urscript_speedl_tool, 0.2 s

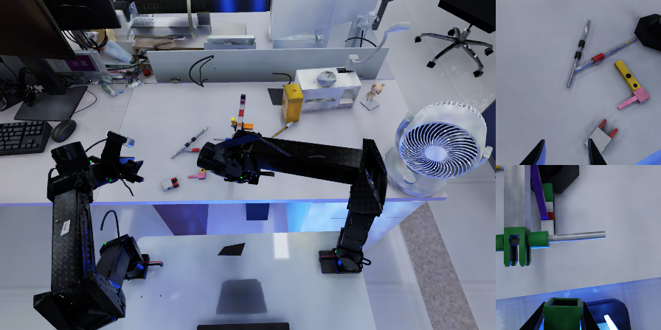R -19 676 411, 7 87 48, 99 0 -14, 22. L -330 656 439, 33 61 72, 91 0 -42, 28. Camera 835, -1 84 54, 100 1 0

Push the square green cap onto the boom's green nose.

speedl(in_tool([-0.040, -0.118, 0.067, 0.08, 0.01, -0.13]), a=5) # right
rq_move(255) # right
speedl(in_tool([0.003, -0.007, -0.001, 0.03, -0.01, -0.01]), a=5) # left
rq_move(171) # left
